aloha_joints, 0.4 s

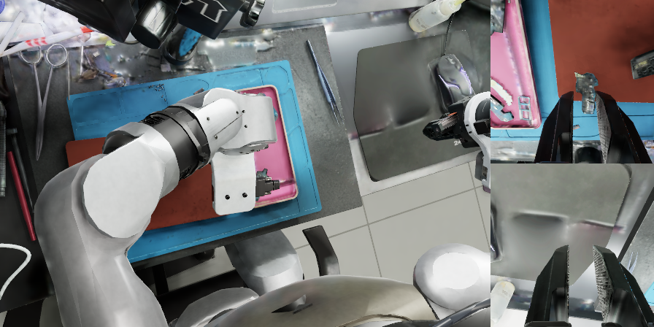R joints -48 -113 75 -5 -92 -51 -21, 123 -366 90, 0 -1 -100, -8 100 -1, 17. L joints -99 15 -103 13 5 -22 -59, 207 -47 52, -5 -4 -100, 22 97 -5, 16. Camera 210 140 702, -6 -33 -94, -34 -88 33
[-1.725, 0.267, -1.801, 0.233, 0.091, -0.383, -1.024, 0.19, -0.832, -1.970, 1.315, -0.079, -1.601, -0.881, -0.367, 0.20]

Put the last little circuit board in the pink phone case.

[-1.657, -0.171, -1.712, 0.526, -0.139, 0.387, -1.166, 0.00, -0.832, -1.970, 1.315, -0.079, -1.601, -0.881, -0.367, 0.19]
